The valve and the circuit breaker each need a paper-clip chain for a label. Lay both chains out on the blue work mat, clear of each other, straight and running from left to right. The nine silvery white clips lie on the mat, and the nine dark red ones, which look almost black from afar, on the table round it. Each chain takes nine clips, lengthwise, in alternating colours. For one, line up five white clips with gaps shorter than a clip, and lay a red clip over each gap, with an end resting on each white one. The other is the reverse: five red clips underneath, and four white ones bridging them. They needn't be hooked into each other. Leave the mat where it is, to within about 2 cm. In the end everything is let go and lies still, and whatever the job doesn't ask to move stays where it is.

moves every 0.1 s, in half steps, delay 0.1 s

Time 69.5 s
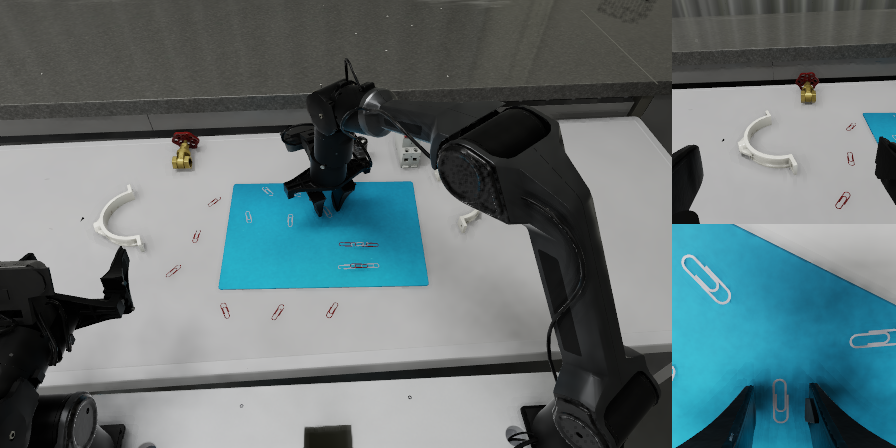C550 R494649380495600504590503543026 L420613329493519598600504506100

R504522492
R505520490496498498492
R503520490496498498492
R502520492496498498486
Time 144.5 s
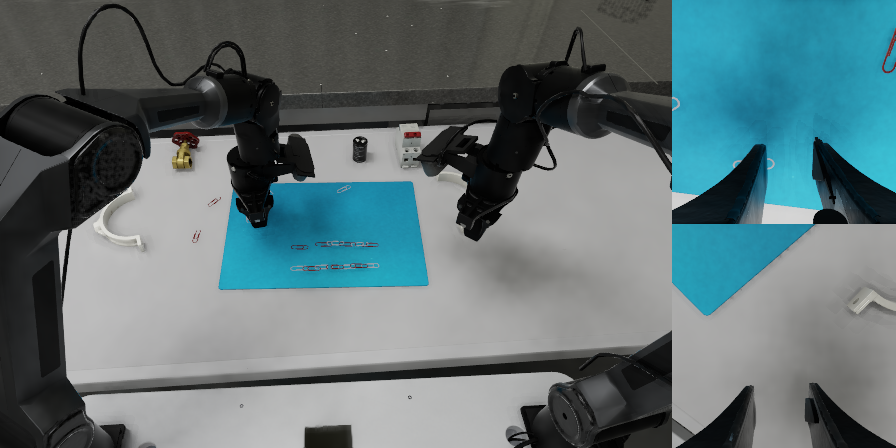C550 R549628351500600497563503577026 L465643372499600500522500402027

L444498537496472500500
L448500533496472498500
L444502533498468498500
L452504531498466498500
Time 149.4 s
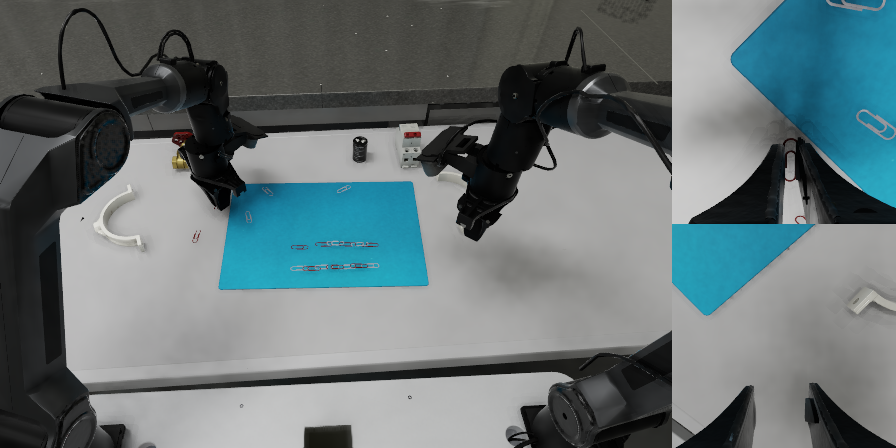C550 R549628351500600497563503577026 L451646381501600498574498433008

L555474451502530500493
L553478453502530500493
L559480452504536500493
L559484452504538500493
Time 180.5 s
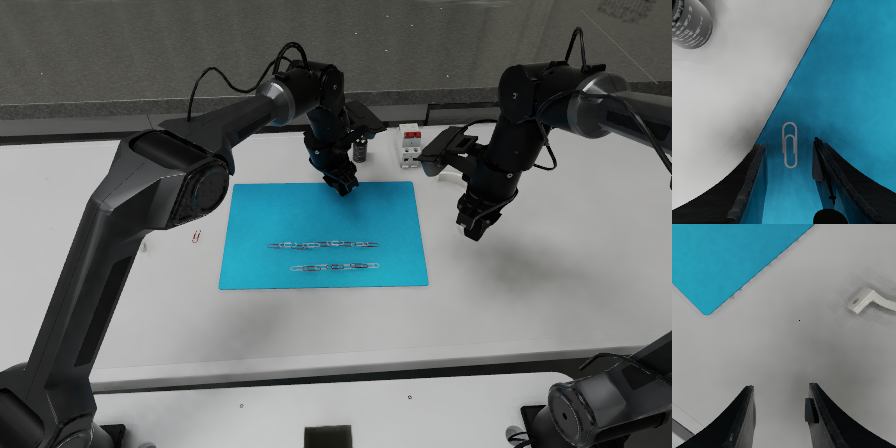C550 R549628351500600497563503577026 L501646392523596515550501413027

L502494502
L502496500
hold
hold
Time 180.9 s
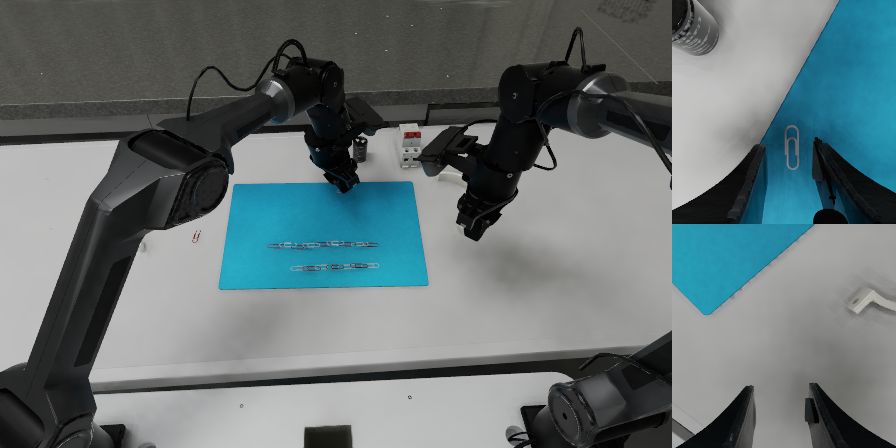C550 R549628351500600497563503577026 L502645393524596516550502413027

hold
L500512500
L504522502
L504526502
L502532500
L500538498
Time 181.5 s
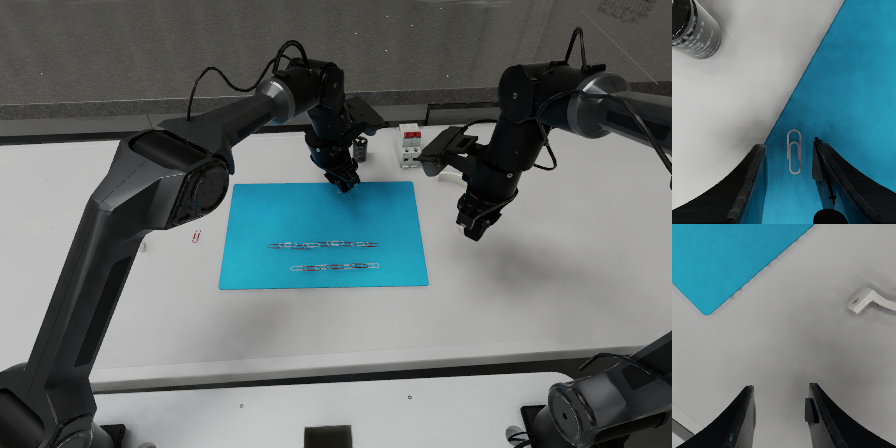C550 R549628351500600497563503577026 L502645393524596517550502414027

L498542496
L498536494
L498528494
L498522494
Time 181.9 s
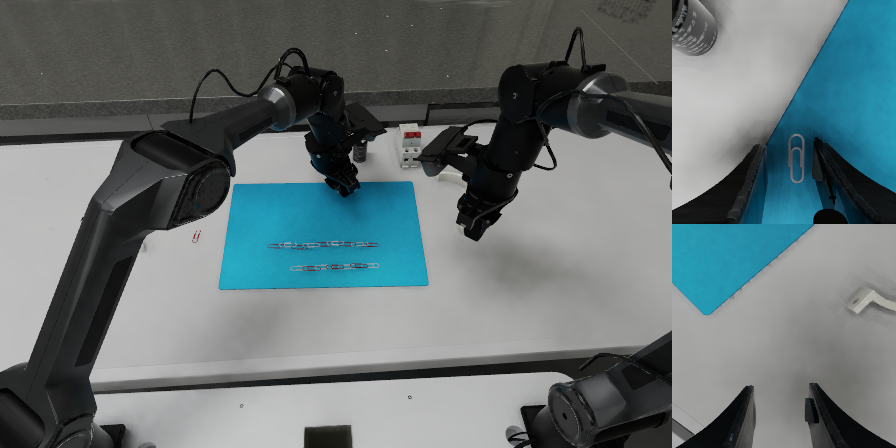C550 R549628351500600497563503577026 L502648394524595517551503414027

L500520496
L500518496496500500492
L500518496496500500492
L498518496498502502486
L496516498498502502488
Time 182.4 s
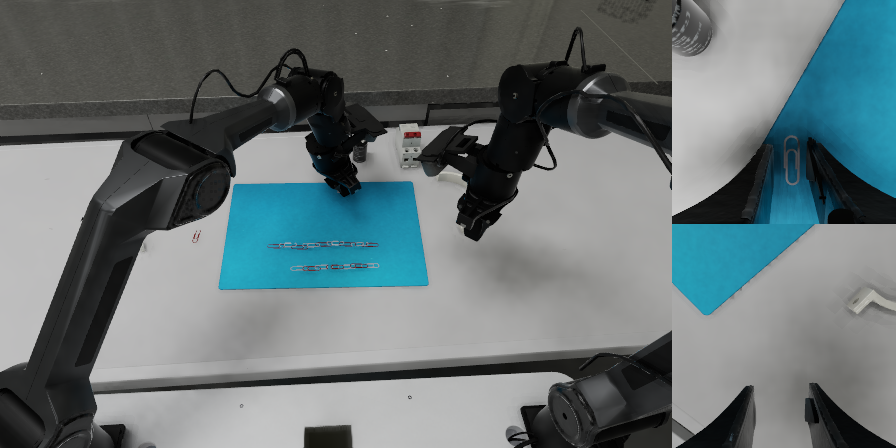C550 R549628351500600497563503577026 L503649393525595516551501414017

L494516502500502502490
L494514504500500502493
L494514504500500502494
L494514504500500502495
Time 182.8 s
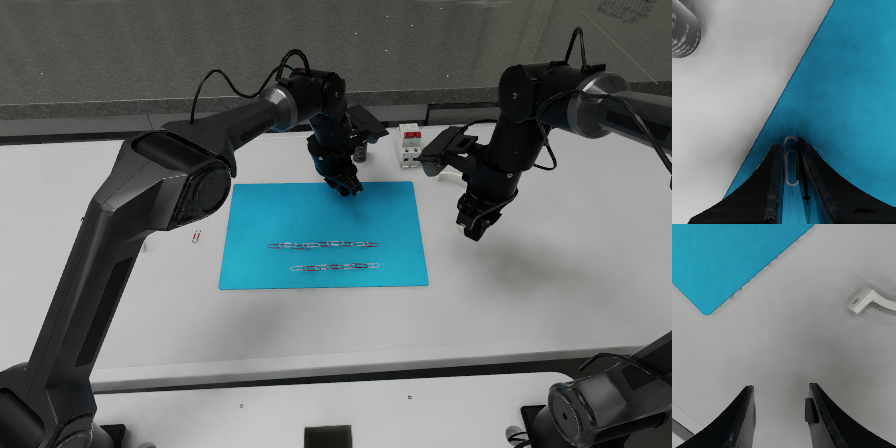C550 R549628351500600497563503577026 L503649392526595515551500414008

L494514504
L496486504
L494458504
L479460479500508502493
L463462450500514504493
L454462431500520502493
L469464446502516498493
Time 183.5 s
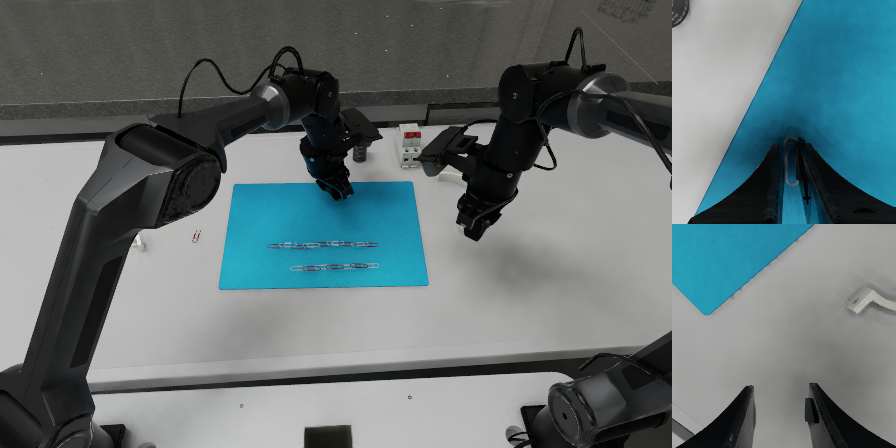C550 R549628351500600497563503577026 L498647387523596513546501411008

L473468446502516496493
L468474438500518496493
L462480428498522498493
L471482444498516498493
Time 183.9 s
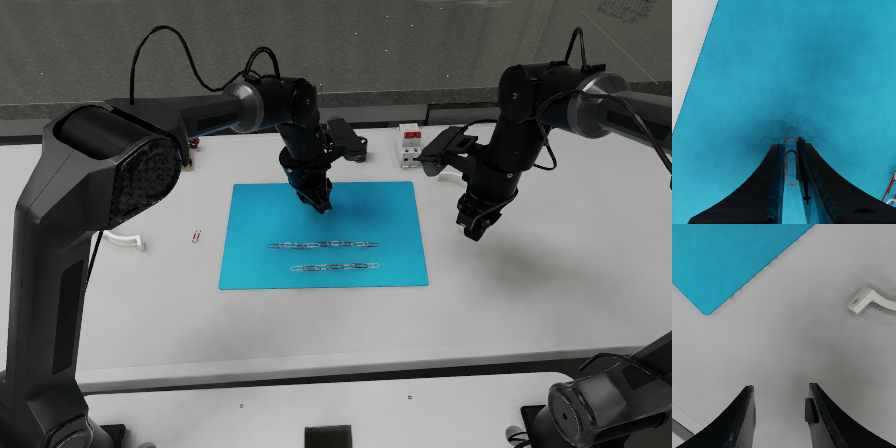C550 R549628351500600497563503577026 L492645377525596511537501407008

L471486444500516498493
L468490436498518496493
L460492425498520498493
L472494440496516498493
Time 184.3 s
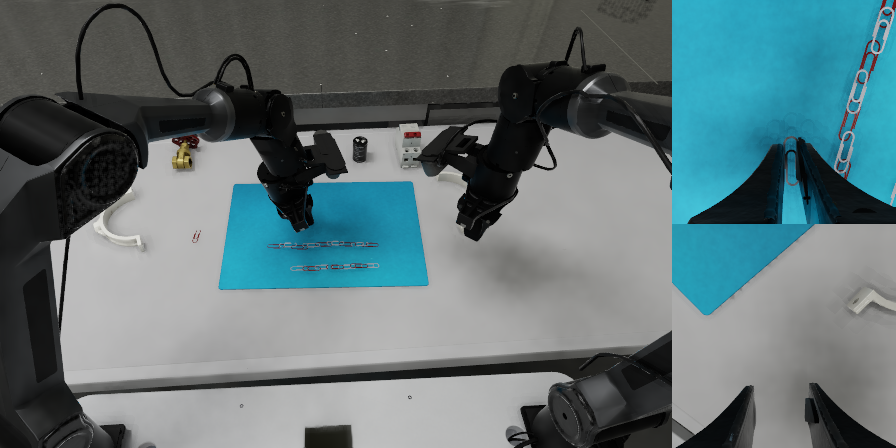C550 R549628351500600497563503577026 L485643368526596508527501404008

L475498444496516498493
L475502446496518498493
L475506444496518498493
L481504453494516498493
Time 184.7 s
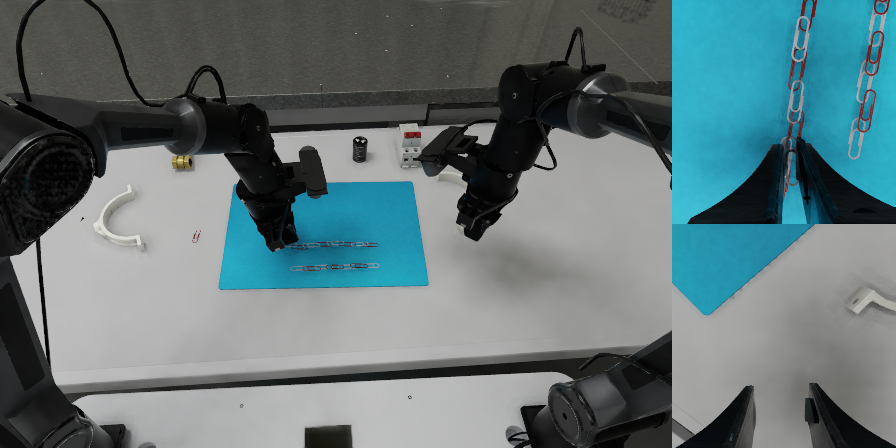C550 R549628351500600497563503577026 L480643359528596506516502401008

L486506461494516498493
L488508465494516498493
L490510469492514498493
L494510472492512498493
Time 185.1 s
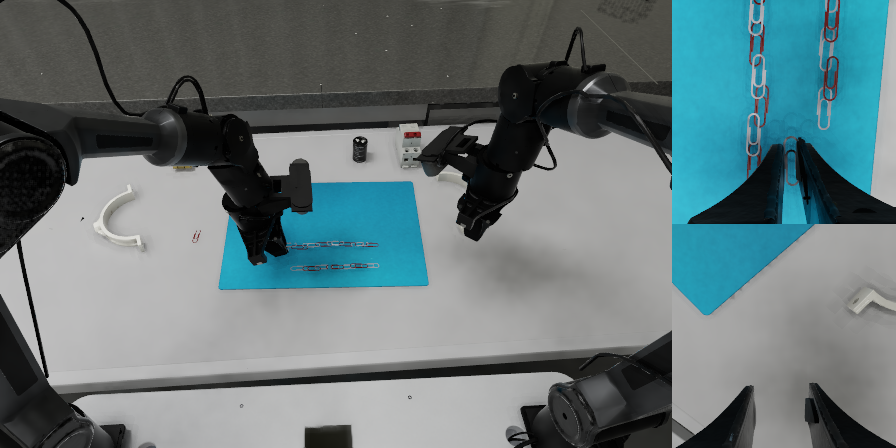C550 R549628351500600497563503577026 L477643354529596504507502400008

L496510474492510498493
L497508476492508500493
L499510478492504500493
L499514478490502499493
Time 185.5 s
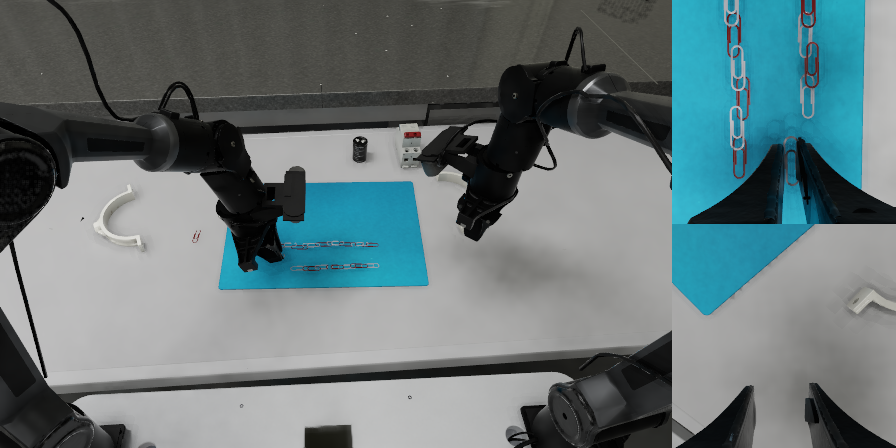C550 R549628351500600497563503577026 L475644352530595503501503400008

L499516478490500499493
L501512480490500499493
L503508484492500500493
L503506486492500500493
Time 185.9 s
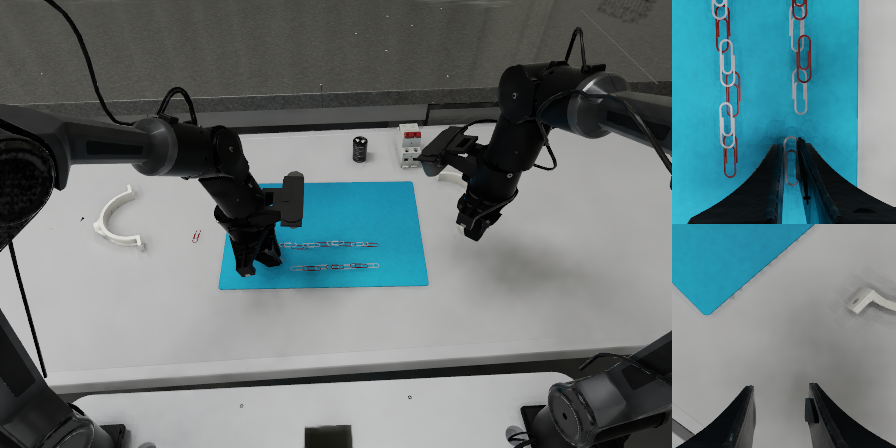C550 R549628351500600497563503577026 L475645351530595502500502400008

L503506486490498499493
L503506484490498499493
L503506486490500499493
L503506488492500500493
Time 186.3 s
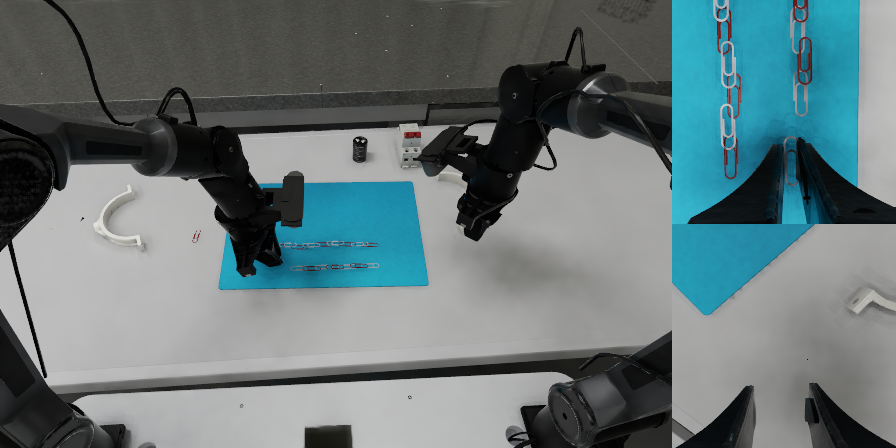C550 R549628351500600497563503577026 L475645351530595502501502400008

L501504490
L500502496
hold
hold
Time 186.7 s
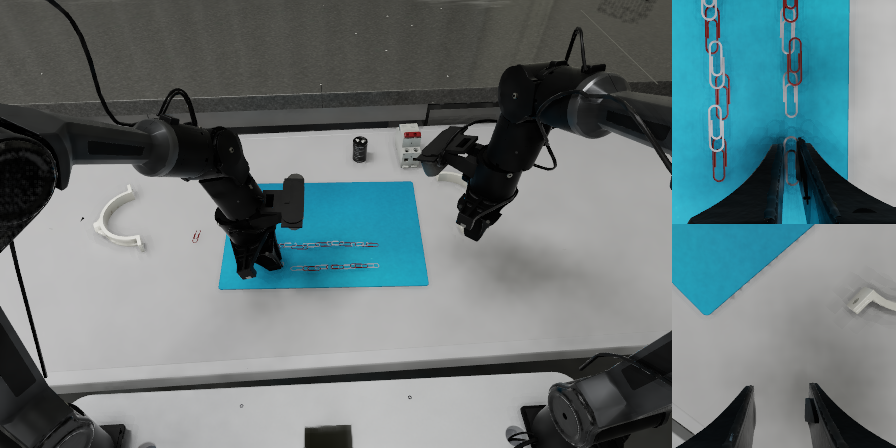C550 R549628351500600497563503577026 L475646349530595500501499400008

hold
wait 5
L500510502
L500520504
L500518504
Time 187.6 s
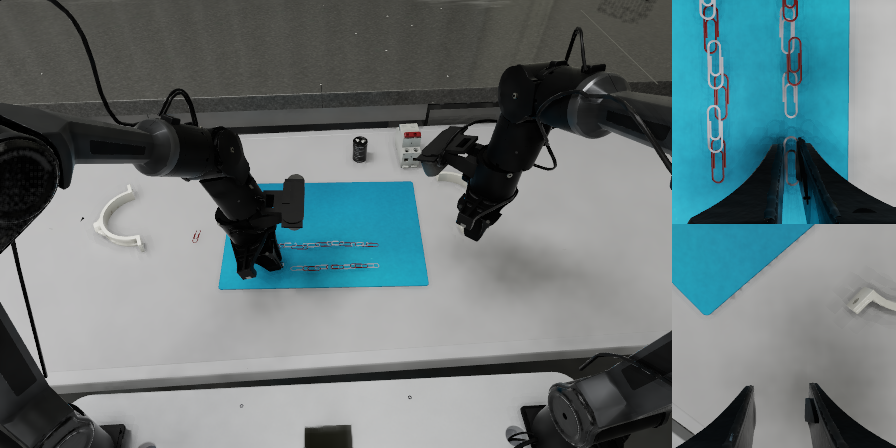C550 R549628351500600497563503577026 L475647349530595499501498400008

L500510502
L500504502
L498504502
L498504502
L498504502
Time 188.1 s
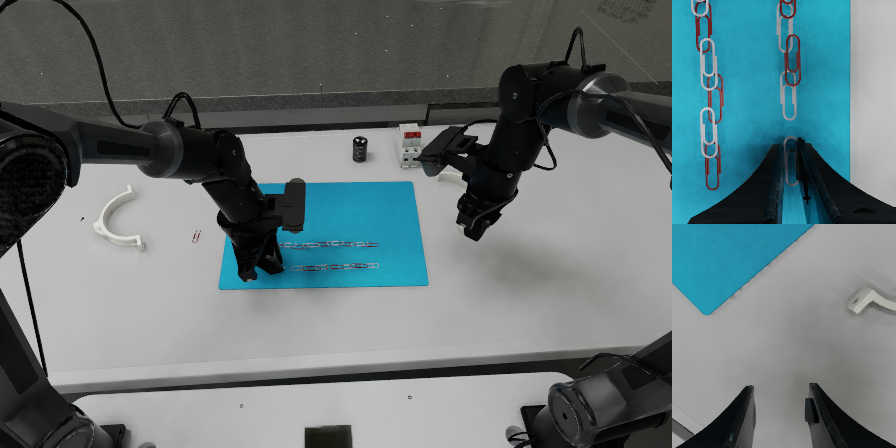C550 R549628351500600497563503577026 L475648349530595498500498400008

L498504500502498500514
L498504498502500500509
hold
hold
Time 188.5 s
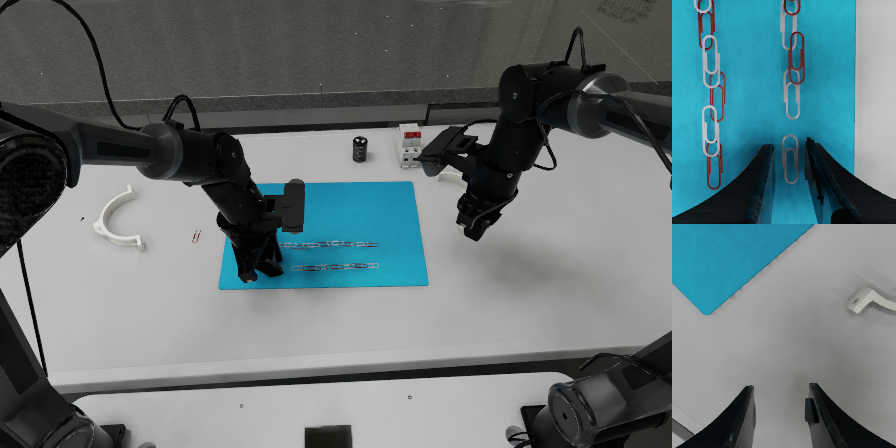C550 R549628351500600497563503577026 L475649350530595499501499400018

hold
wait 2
L500482500
L500464500
L473462512494486504510
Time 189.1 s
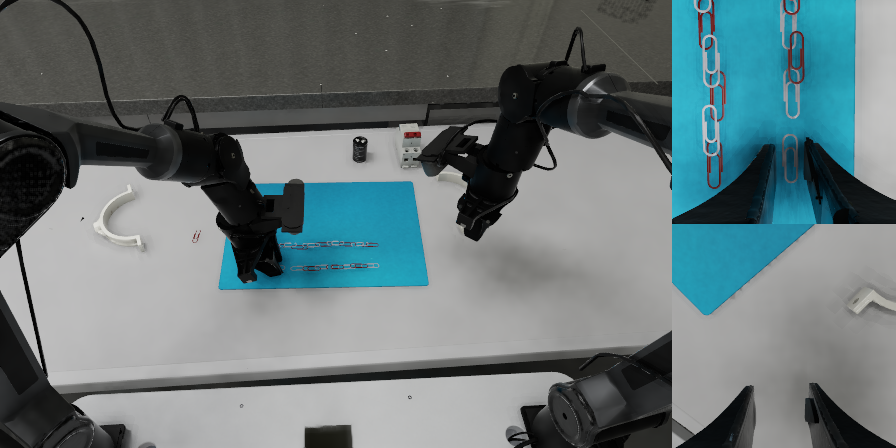C550 R549628351500600497563503577026 L475648350531595500501500400017

L446468527490472507510
L448480525492474507505
L444486527490470507500
L438486528489466509500
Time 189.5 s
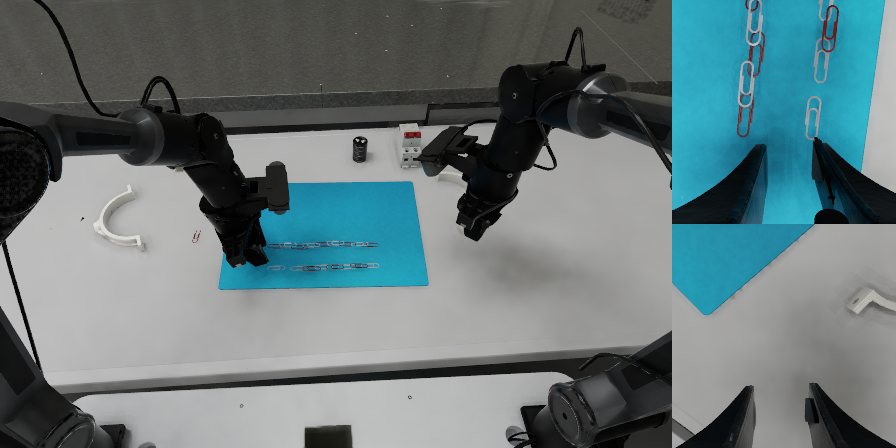C550 R549628351500600497563503577026 L469644353529596500514496401026

L432488530487460509500
L428494532485456511500
L434500528485456511500
L438504524485456511500
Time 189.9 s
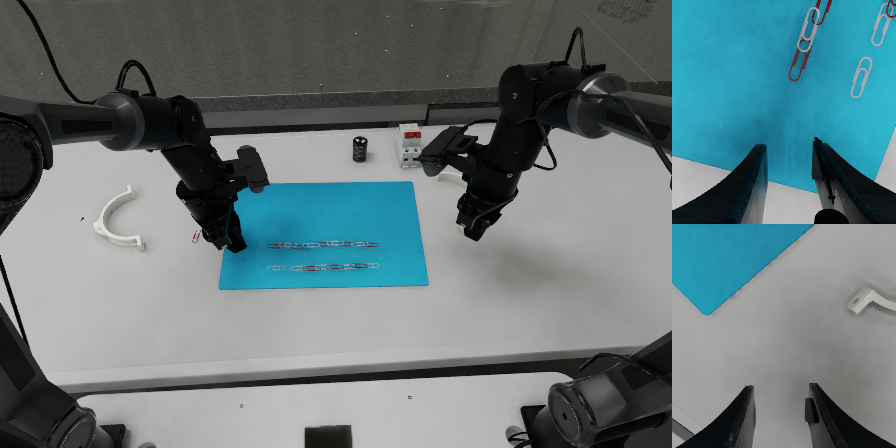C550 R549628351500600497563503577026 L459642358525597501536492407026

L443504521485456511500
L445506521485454511500
L451506519487454513500
L453506515487454513500
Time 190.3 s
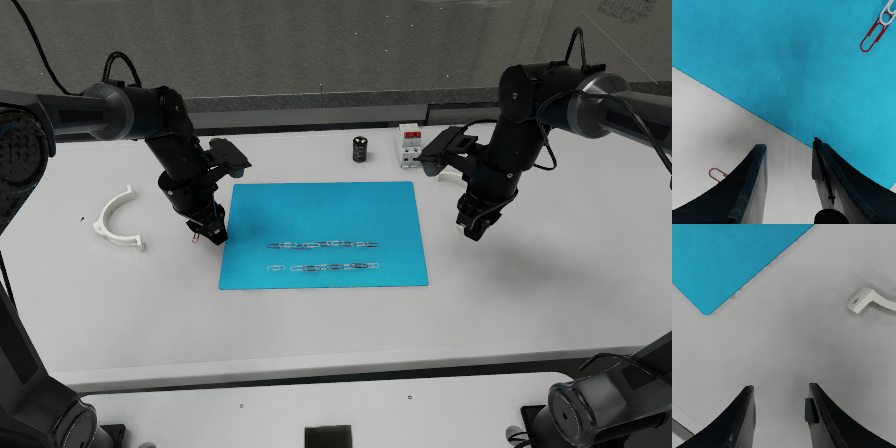C550 R549628351500600497563503577026 L450643363520598501559489420026

L459506512489454513500
L463506510489456511500
L474504506491468509500
L476502507493470510500
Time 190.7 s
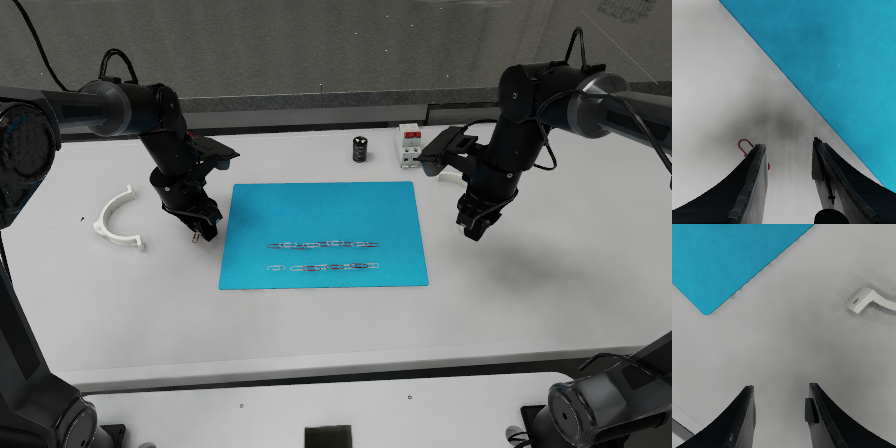C550 R549628351500600497563503577026 L445645365515599501578489439026

L476502505493470510500
L478502505493472510500
L480504503493466512500
L480506503493462512500
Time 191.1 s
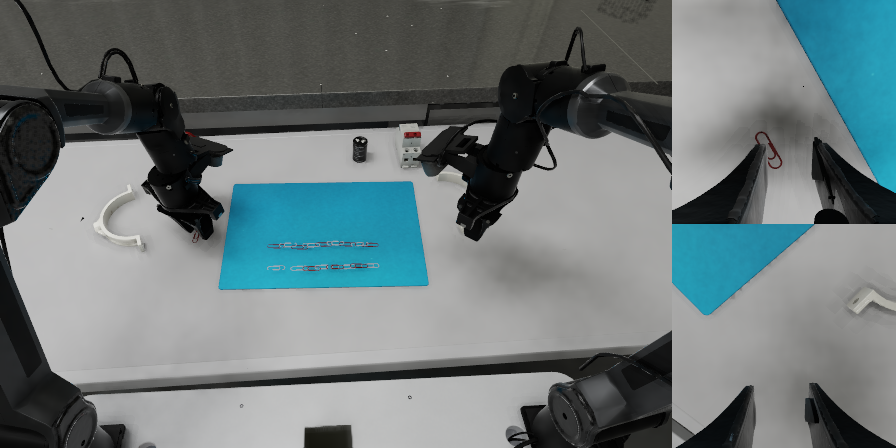C550 R549628351500600497563503577026 L443646366512599500588490453026

L482506503493456514500
L484504503495454514500
L486502503497452514500
L488500501497454514500
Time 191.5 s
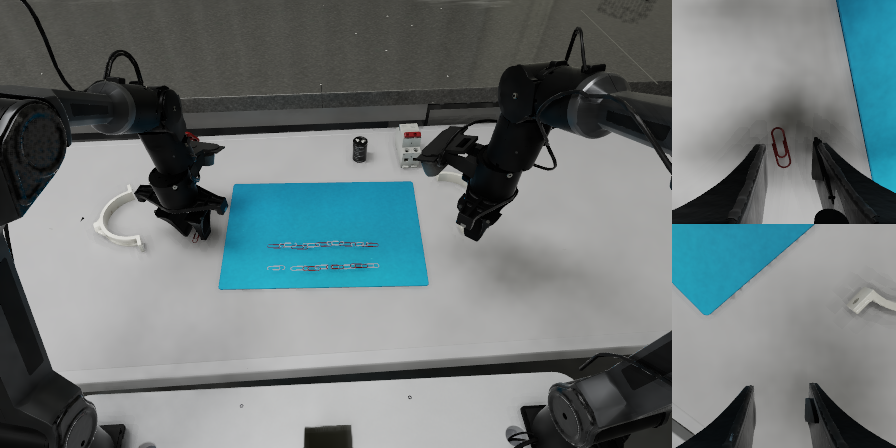C550 R549628351500600497563503577026 L441647366507600499597493477026

L492498504499470512500
L494498504500486508500
L494498504500498506500
L494496504500502506500
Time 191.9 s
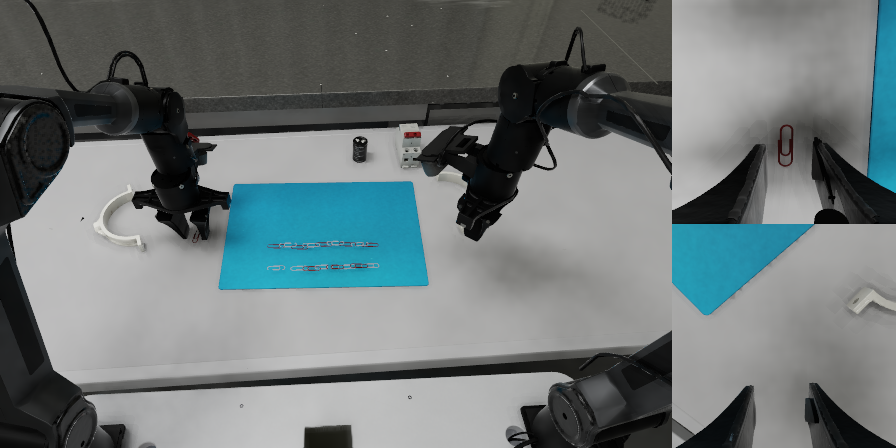C550 R549628351500600497563503577026 L441647366504600499600496495026

L494496504500502506500
L494496504500502506500
L494498500
L496498498
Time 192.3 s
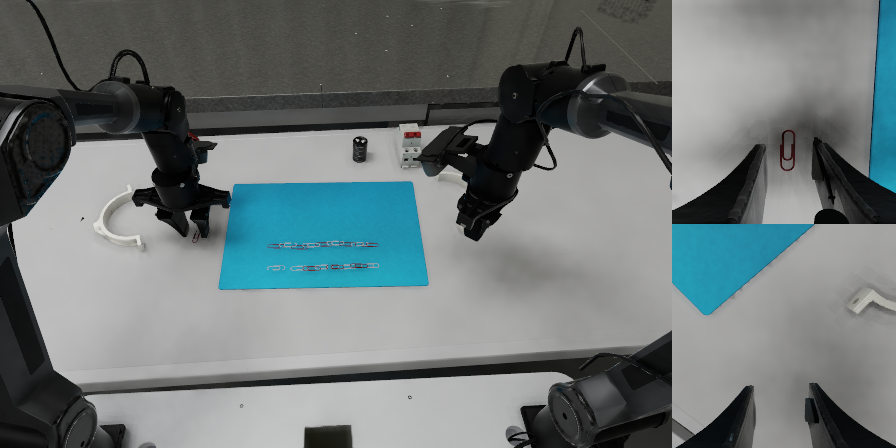C550 R549628351500600497563503577026 L440647367502600500600498494026

L496498496
hold
hold
hold
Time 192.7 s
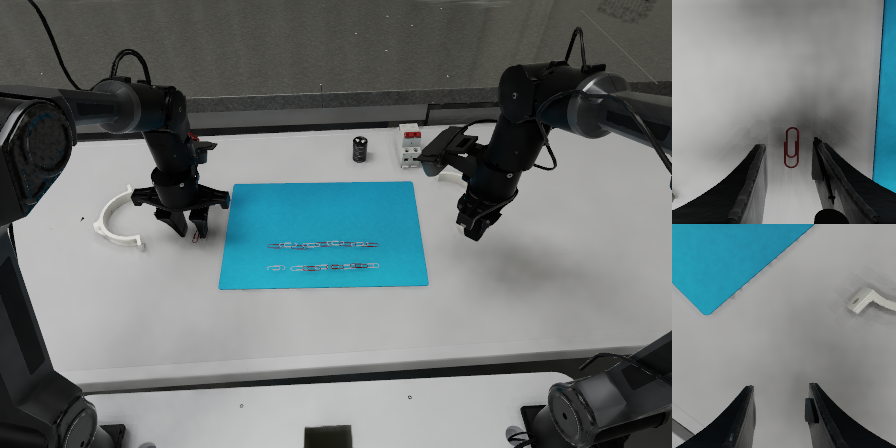C550 R549628351500600497563503577026 L440647367501600499600499494026

hold
L500510496
L500522492500502500500
L500528494
L500532496
L500526500
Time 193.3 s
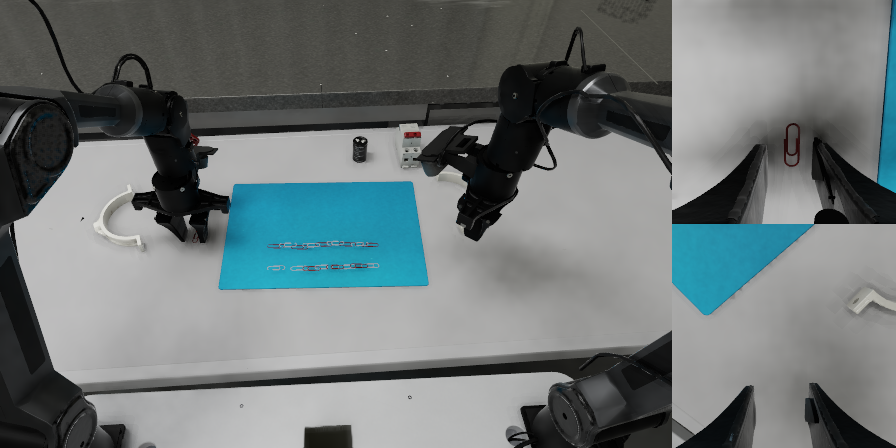C550 R549628351500600497563503577026 L440649365501600498600499494026

L500520498
L500520498502502500492
L500520498502502500492
L498520498502500500486
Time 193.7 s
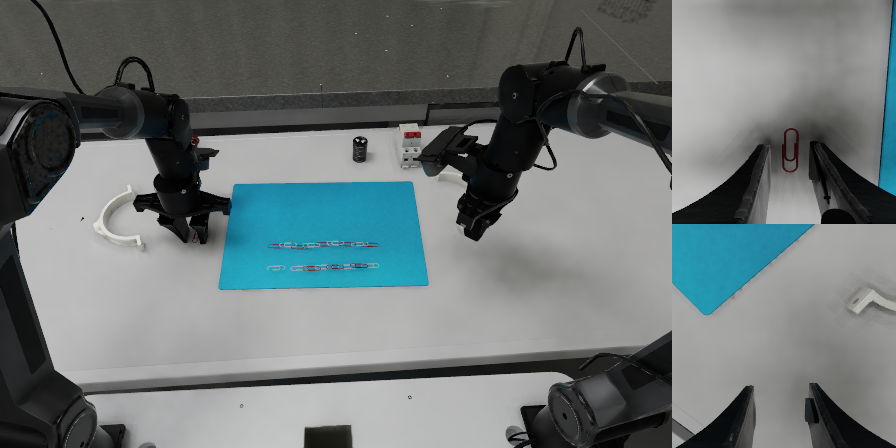C550 R549628351500600497563503577026 L440650366501600498600499493023

L496520496500500500488
L496520496500500500491
L494518494498500500494
L496518494498500500495
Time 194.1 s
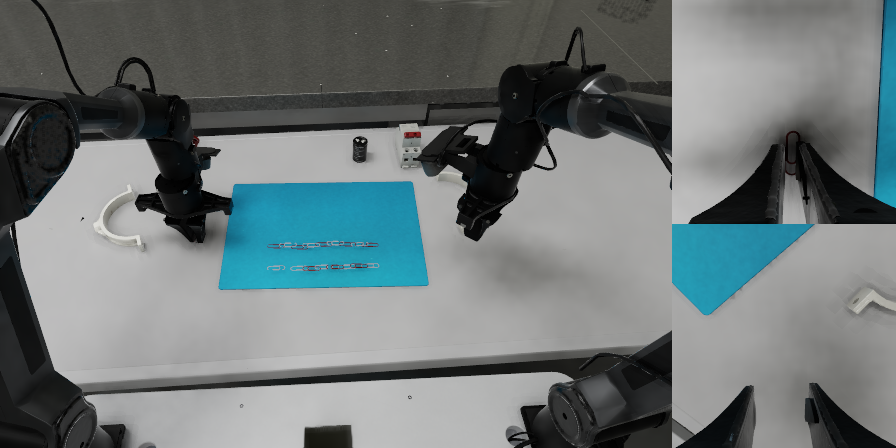C550 R549628351500600497563503577026 L441650366501600501600499493008

L496518494496500500495
L496488494
L496460494
L523456483496514502493
L552450477500526500493
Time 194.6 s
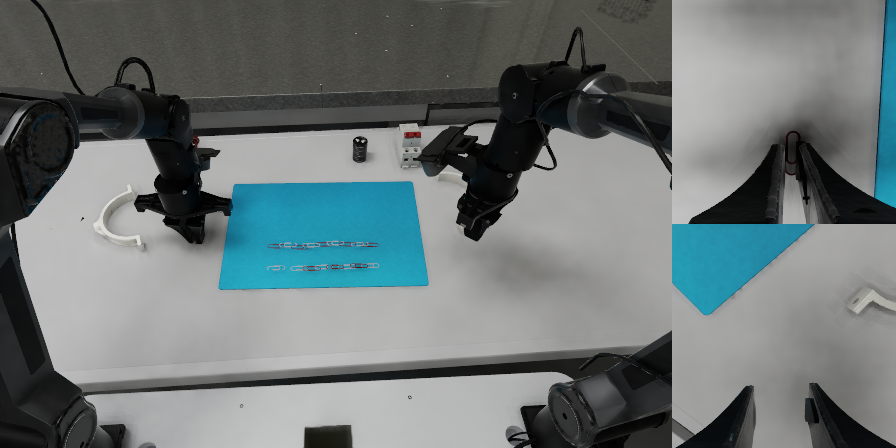C550 R549628351500600497563503577026 L441649365501600499600499492008

L555456483504528500493
L565462478504534500493
L570468474502538500493
L551474479500530500493
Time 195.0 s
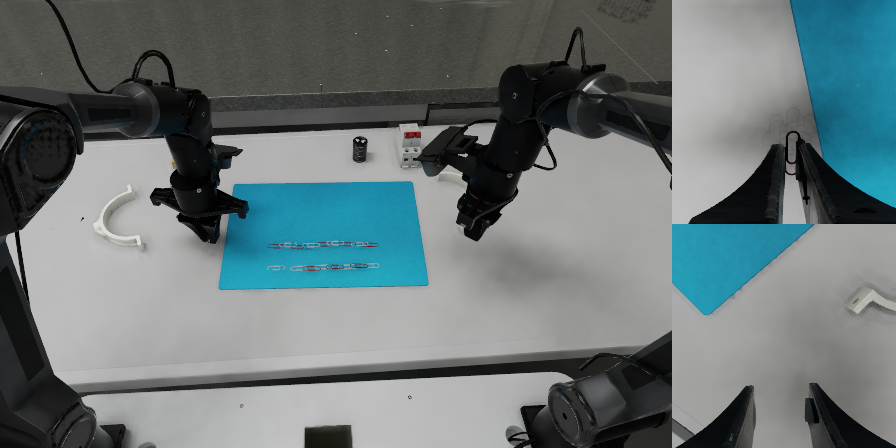C550 R549628351500600497563503577026 L450645362500600499597499477008

L552476477500532500493
L557476477502538500493
L568476476502546498493
L568478476502548498493
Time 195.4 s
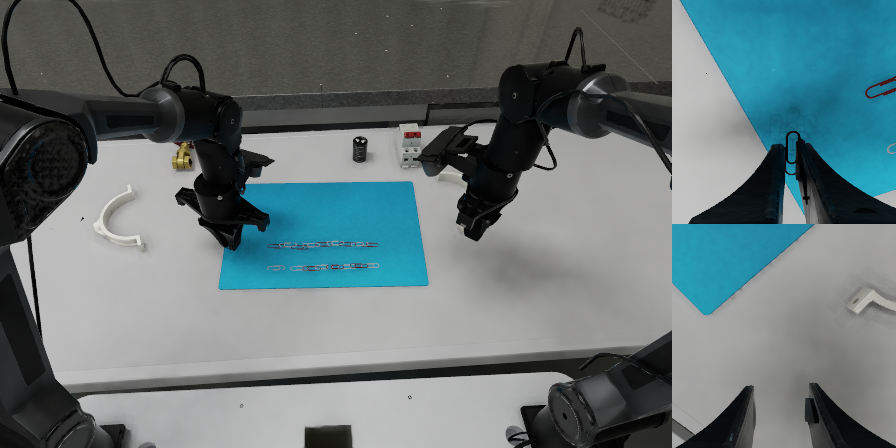C550 R549628351500600497563503577026 L459644357500600498591500458008

L561480480502548498493
L559482482502548498493
L553484483502548500493
L549488485502548500493
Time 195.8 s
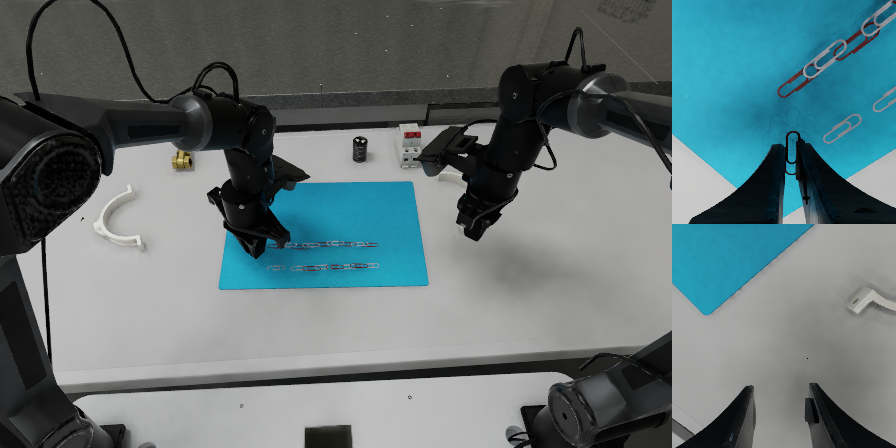C550 R549628351500600497563503577026 L467643354500600499579499438008

L543492487502548500493
L535494488502546500493
L526492496502534500493
L522492497502532498493
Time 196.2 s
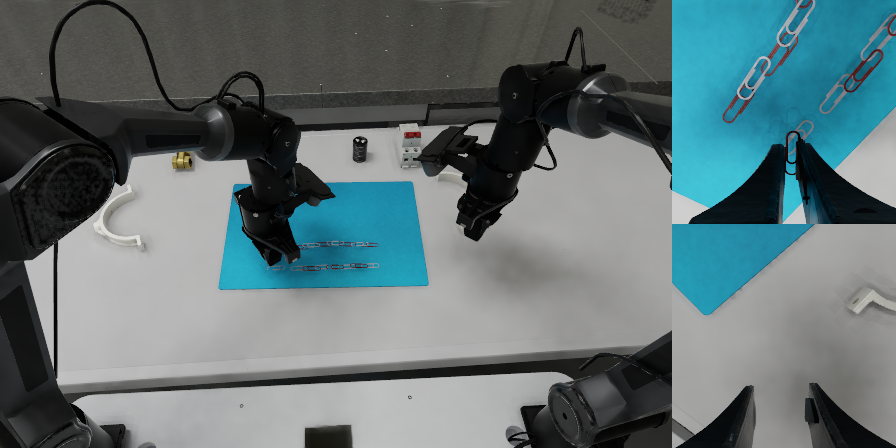C550 R549628351500600497563503577026 L474644351499600498560499420008

L522492499502534498493
L520490501502532498493
L520494501502536498493
L522494501502542498493
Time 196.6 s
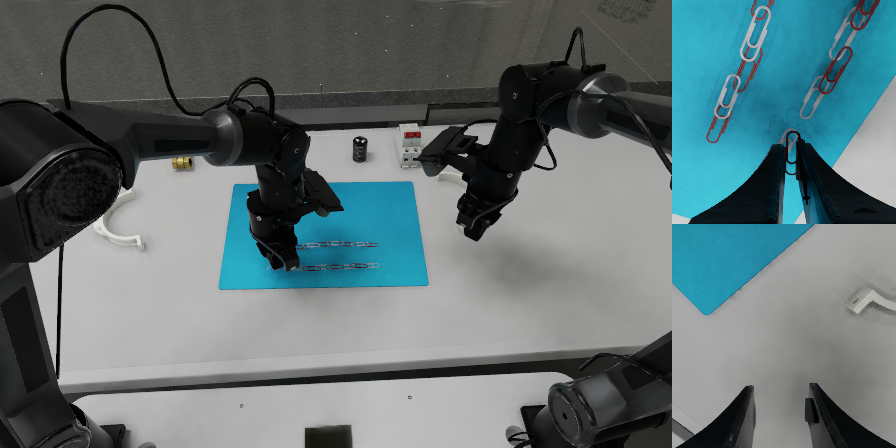C550 R549628351500600497563503577026 L476645349499600498543499410008

L520496501502546498493
L518496503504548496493
L514494505504550496493
L510494505502550498493
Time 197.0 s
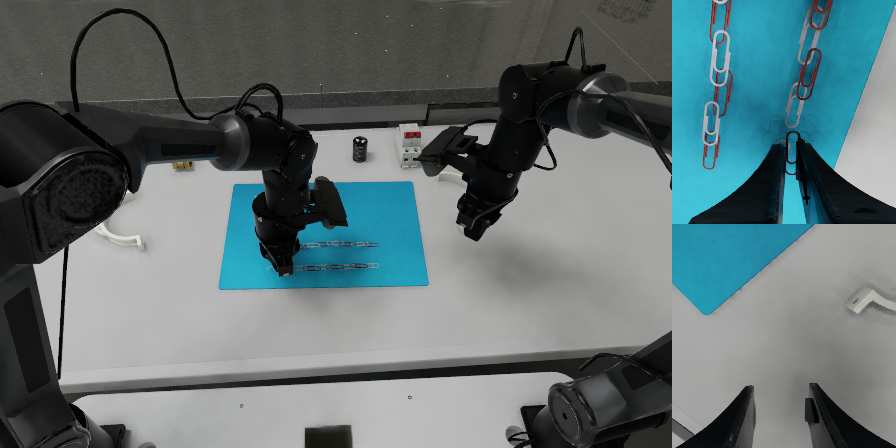C550 R549628351500600497563503577026 L478646349498600498520498402008

L508492502502534498493
L508490502502518498493
L508490500502506496493
L506490500
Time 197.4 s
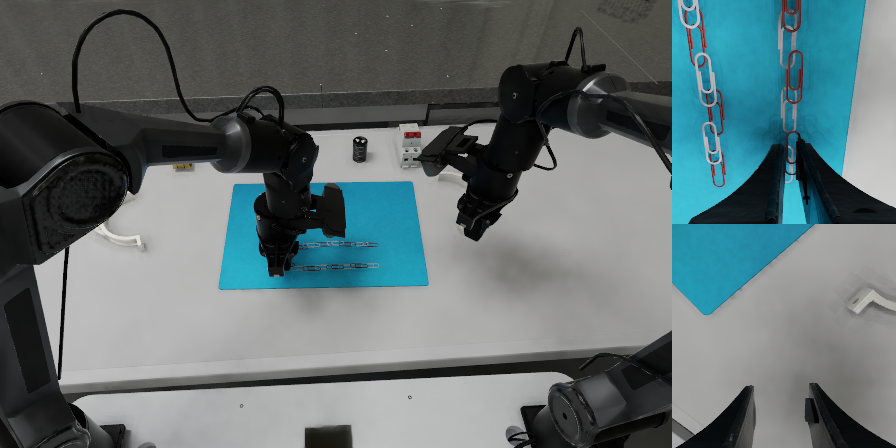C550 R549628351500600497563503577026 L478646349498600498503498400008

L506490500
L506490502
L506490502
L506490502
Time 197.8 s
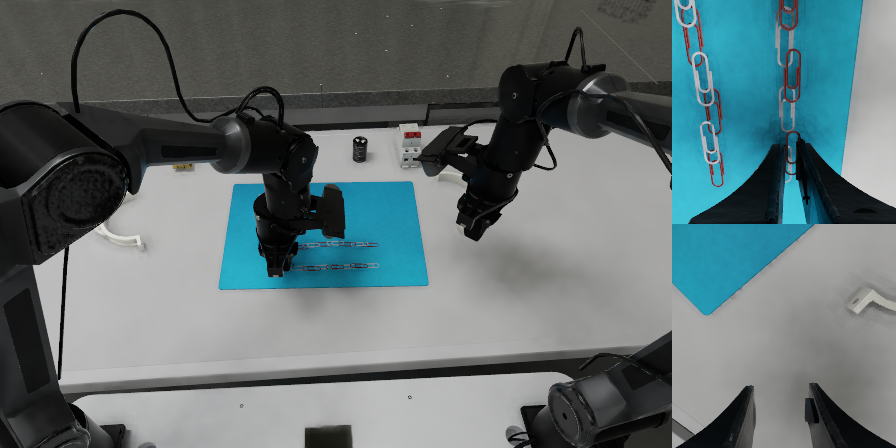C550 R549628351500600497563503577026 L478646349498600498502498400008

L506492500
L504496500
L504498500
hold
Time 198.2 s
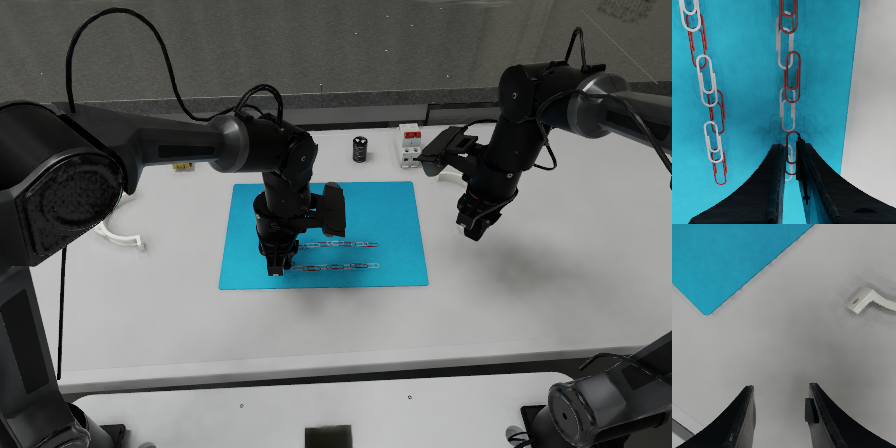C550 R549628351500600497563503577026 L478645349499600499501499400008

hold
L502504502
L502512502
L502516502
L500522502
L498522498
L496518496
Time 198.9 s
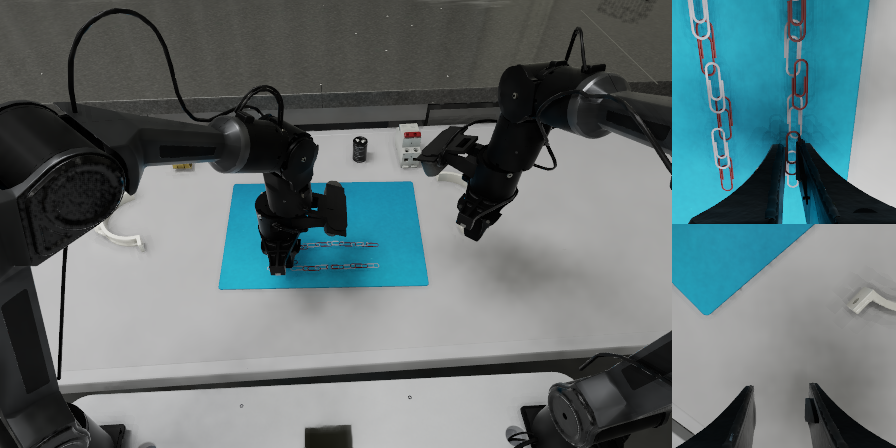C550 R549628351500600497563503577026 L479646350500600500501500400008

L494514496
L494512496
L494512496
L494512494
L494510496
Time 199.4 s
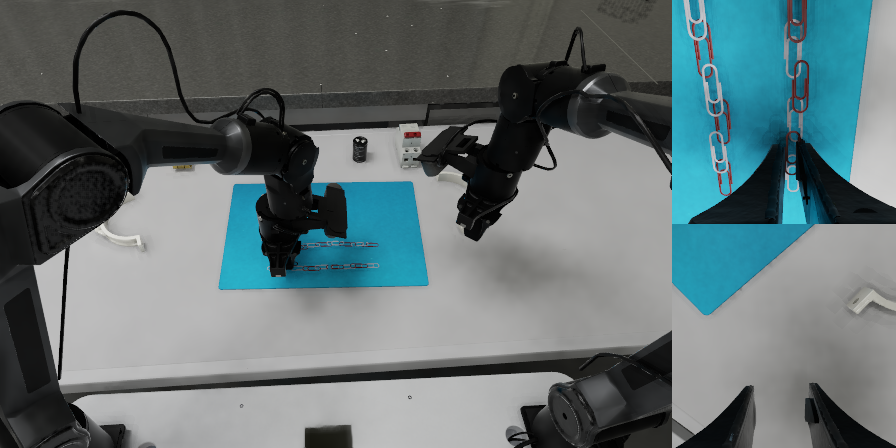C550 R549628351500600497563503577026 L479647350500600500501500400008

L496506498
hold
hold
hold
